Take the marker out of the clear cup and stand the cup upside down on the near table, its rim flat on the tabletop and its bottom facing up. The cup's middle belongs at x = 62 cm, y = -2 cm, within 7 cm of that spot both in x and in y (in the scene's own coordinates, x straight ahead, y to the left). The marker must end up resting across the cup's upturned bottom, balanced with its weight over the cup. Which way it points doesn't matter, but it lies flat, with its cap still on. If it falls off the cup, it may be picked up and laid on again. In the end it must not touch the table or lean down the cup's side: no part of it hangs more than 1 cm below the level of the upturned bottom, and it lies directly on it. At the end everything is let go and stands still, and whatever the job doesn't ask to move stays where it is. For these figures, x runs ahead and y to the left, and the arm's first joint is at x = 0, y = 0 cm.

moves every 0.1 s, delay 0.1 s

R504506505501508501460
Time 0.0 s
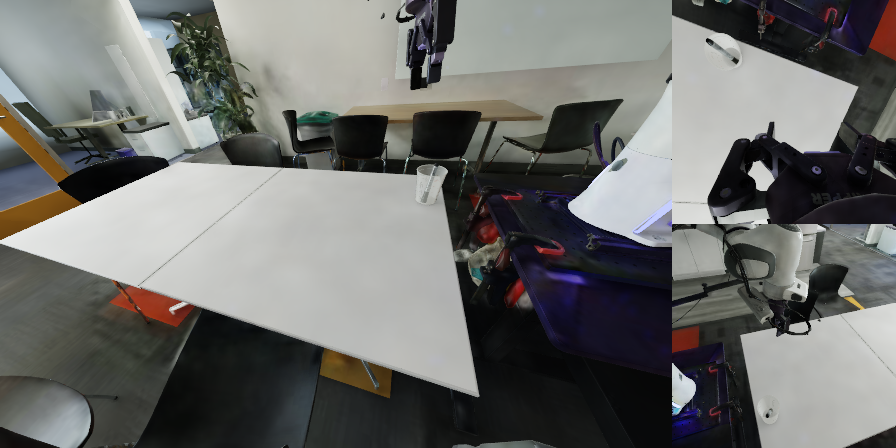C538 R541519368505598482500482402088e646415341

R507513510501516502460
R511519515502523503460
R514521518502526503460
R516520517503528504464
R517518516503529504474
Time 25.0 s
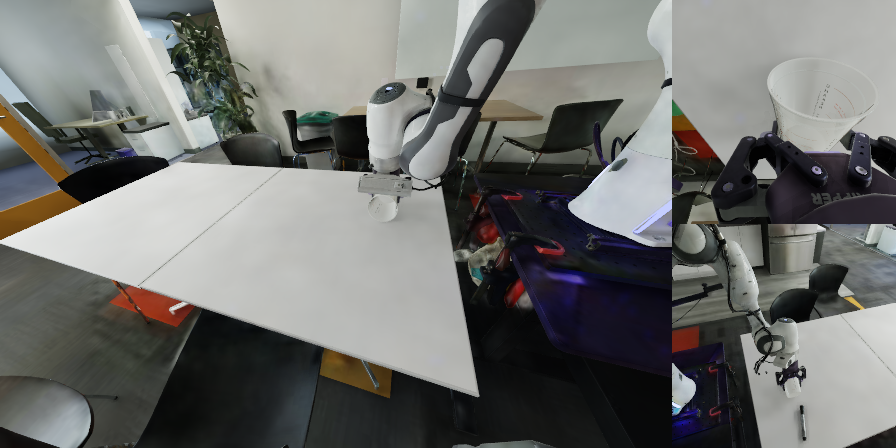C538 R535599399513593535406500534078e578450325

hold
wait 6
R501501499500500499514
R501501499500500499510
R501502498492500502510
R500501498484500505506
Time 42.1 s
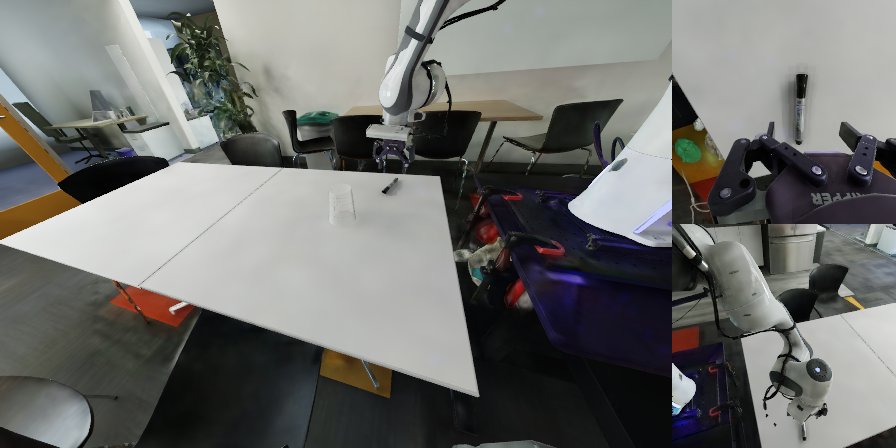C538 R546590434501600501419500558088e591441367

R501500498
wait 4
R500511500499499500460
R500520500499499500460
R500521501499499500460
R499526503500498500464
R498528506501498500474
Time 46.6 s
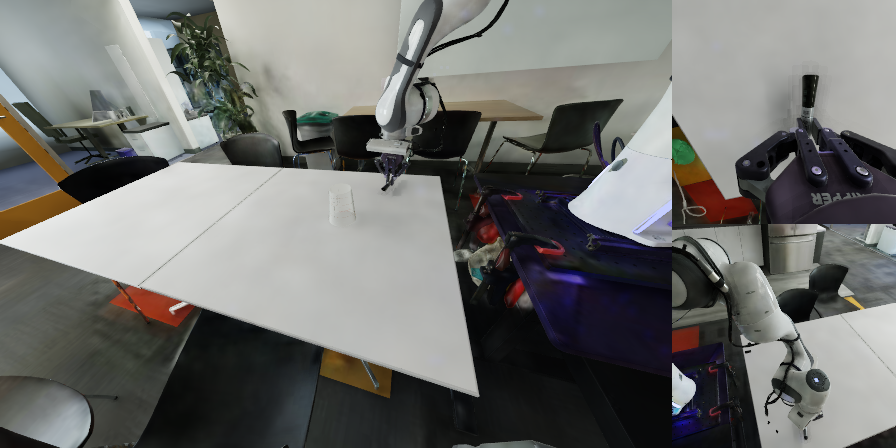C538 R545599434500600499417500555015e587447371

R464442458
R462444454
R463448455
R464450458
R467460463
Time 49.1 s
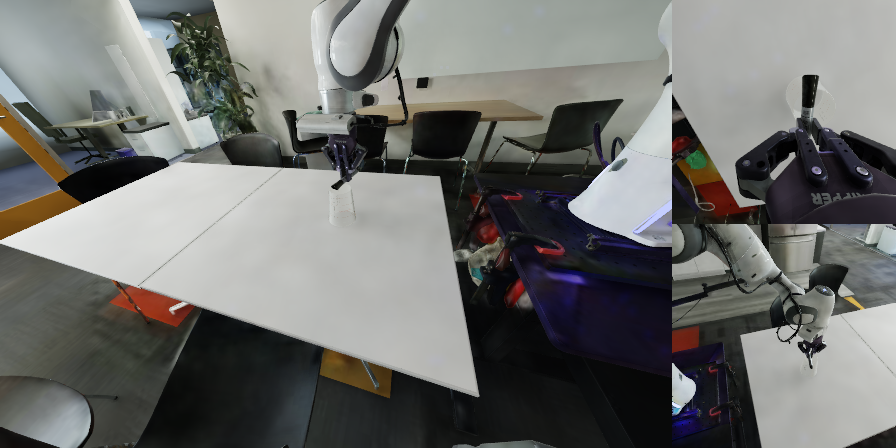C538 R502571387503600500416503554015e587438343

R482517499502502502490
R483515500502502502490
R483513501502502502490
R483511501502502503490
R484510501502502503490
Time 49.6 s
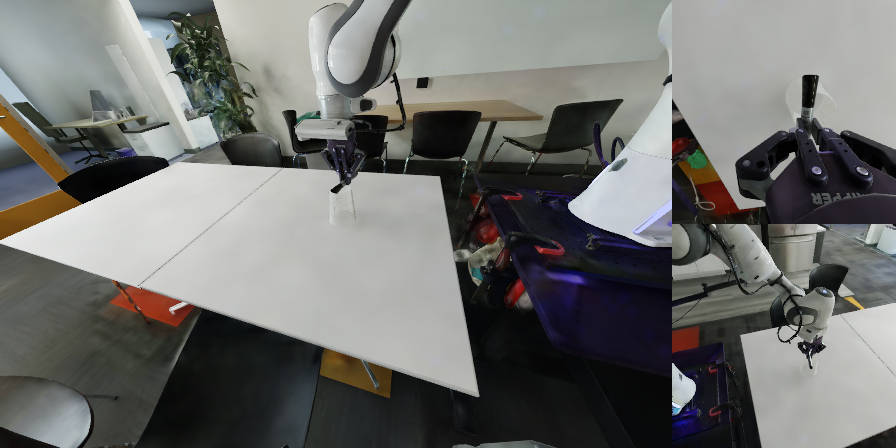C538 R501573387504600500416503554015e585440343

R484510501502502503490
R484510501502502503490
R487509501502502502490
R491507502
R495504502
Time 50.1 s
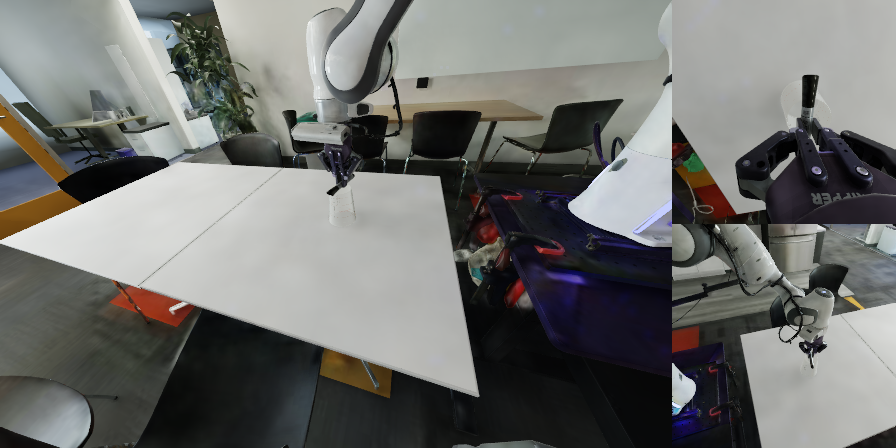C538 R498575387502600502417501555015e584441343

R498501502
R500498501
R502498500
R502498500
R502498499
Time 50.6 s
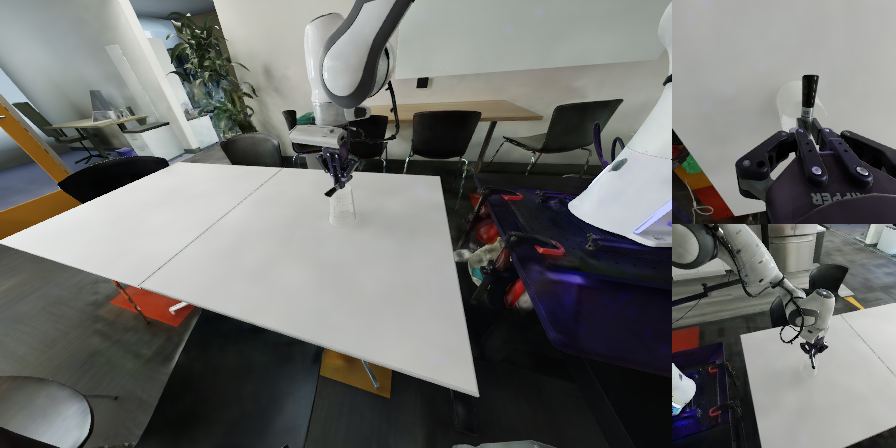C538 R497576387502600503417500556015e582443343

R502498498
R502498498
R502498498
R502498499
R502498499
R502498499499500500540
R502498499499500500540
R502498499499500500540
R502498499499499500540
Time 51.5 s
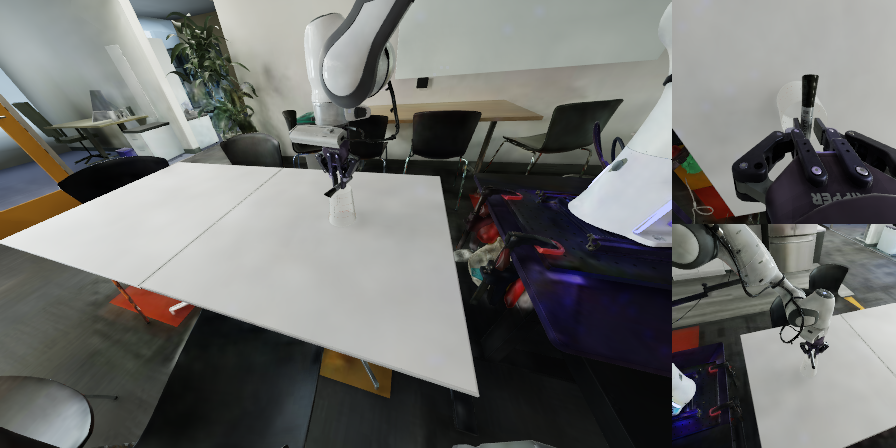C538 R497576387502600503417500556029e583442343

R502489499499499499536
R503480499500499499527
R503465499500499499519
R504454500500499499510
R506446501
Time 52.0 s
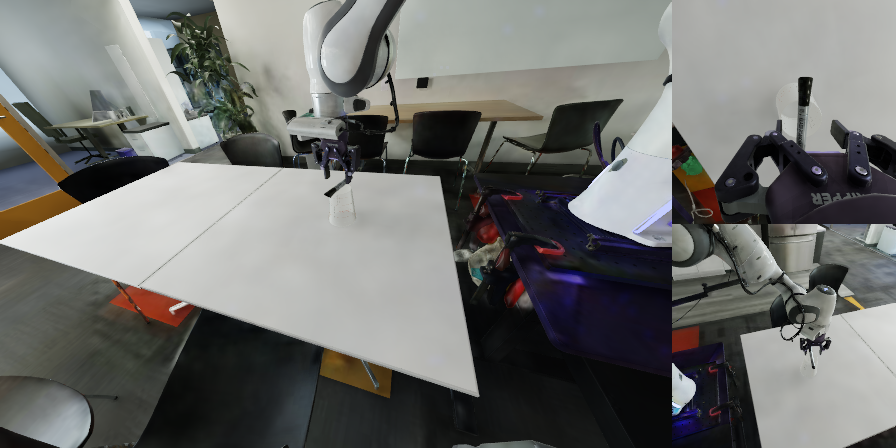C538 R495570387500600501417499556069e585440343

R507443501
R508460501502500497500
R508478500502500497500
R507494501503501497500
R507503502503501497500
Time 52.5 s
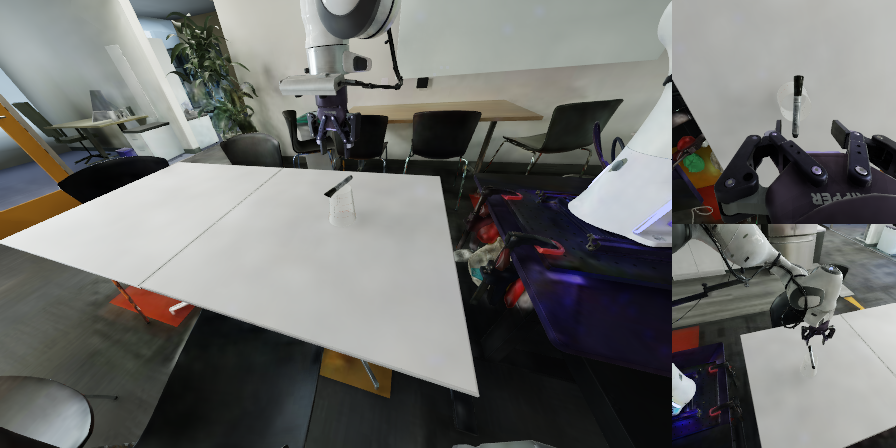C538 R495553387499600500416499555070e593433343

R507505502503501496500
R505503503503500497500
R503502503503500498500
R501502502
R500502502
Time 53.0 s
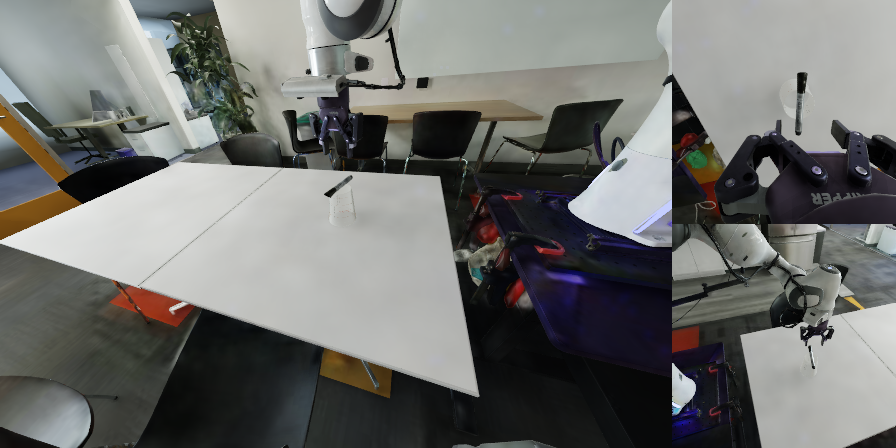C538 R497554387501600502417500555070e593433343

R499502502
R499502502
R498501502
R498500501
R498500500
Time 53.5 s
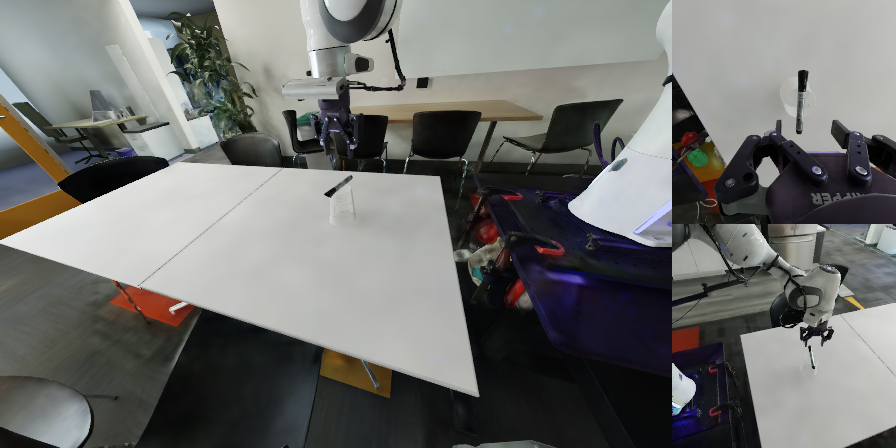C538 R498554387502600502417500555070e593433342

R497499500
R497499500
R497499500
R498500500
hold
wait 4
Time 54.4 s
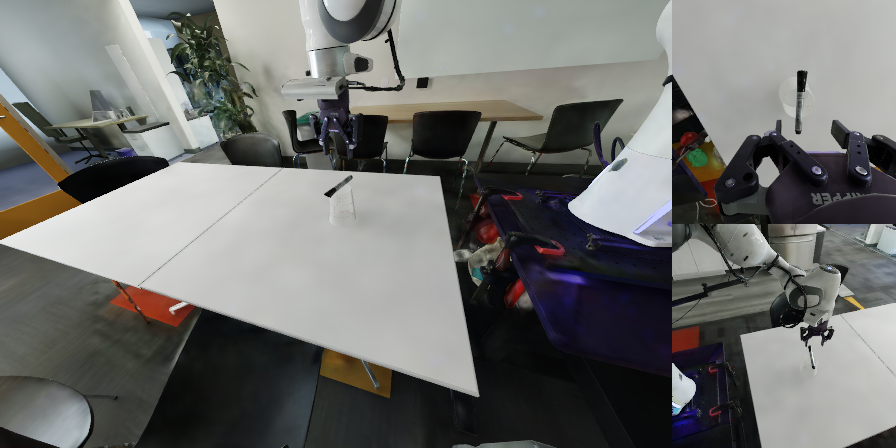C538 R497554387502600503417500555070e592433342

hold
hold
hold
hold
hold
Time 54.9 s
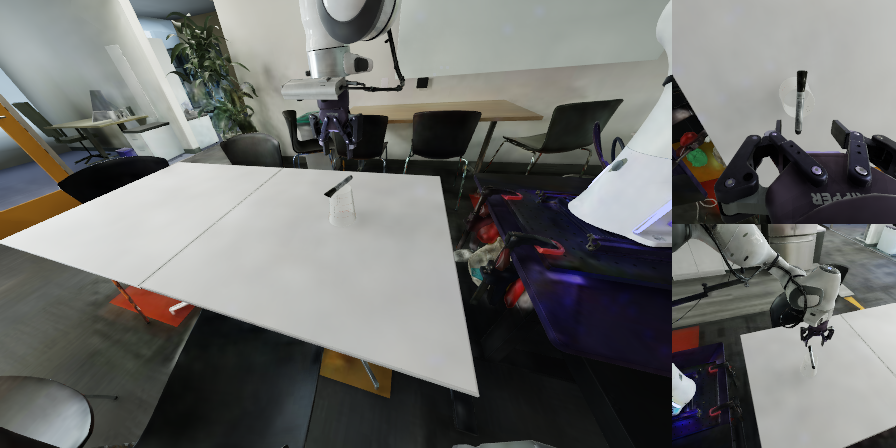C538 R497554387502600503417500555070e592433342

hold
hold
hold
hold
hold
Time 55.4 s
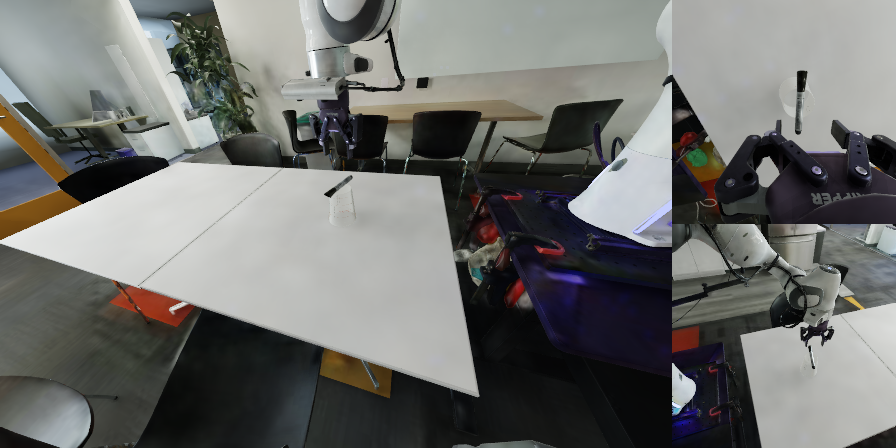C538 R497554387502600503417500555070e592433342

done
